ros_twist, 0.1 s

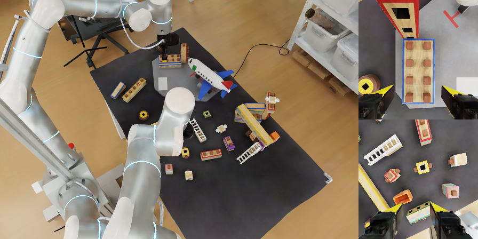R 451 -136 135, -5 14 -99, -61 -79 -8, 45. L 726 343 79, 1 0 -100, -51 -86 0, 77. Camera 181 -611 1260, 28 41 -87, 83 -56 0

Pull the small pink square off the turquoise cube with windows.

right_twist: {linear: {x: -0.139, y: -0.217, z: -0.079}, angular: {x: -0.45, y: -0.19, z: 0.38}}
right_gripper: {position: 0.046}
left_twist: {linear: {x: 0.000, y: 0.000, z: 0.000}, angular: {x: 0.00, y: 0.00, z: 0.00}}
left_gripper: {position: 0.079}
